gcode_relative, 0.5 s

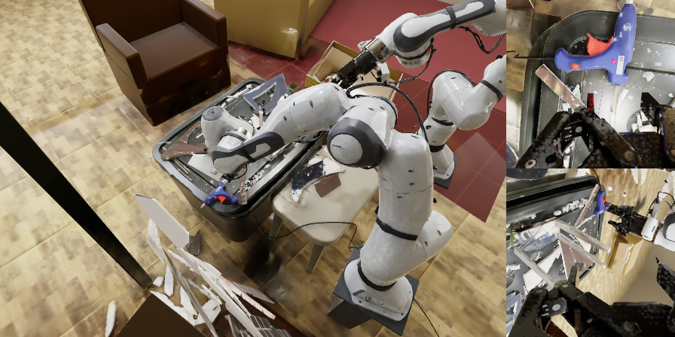R 406 -113 359, 43 69 -58, 4 63 78, 88. L 630 289 103, 0 0 -100, 100 3 0, 58. Camera 175 768 1065, 32 -49 -81, -84 -55 0

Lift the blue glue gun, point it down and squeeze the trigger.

T2 G91 G1 X12.1 Y1.8 Z-43.9 A0.1 B3.0 C-1.4 S57.9
